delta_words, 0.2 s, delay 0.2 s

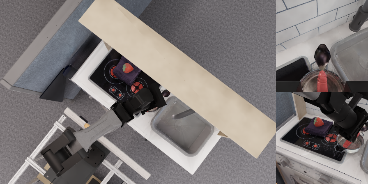R 42 1216 62, 62 74 28, 41 0 -91, 18. Camera 1251, -1 100 8, 100 1 0

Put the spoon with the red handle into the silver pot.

R right 0 tipaway 0 open 25
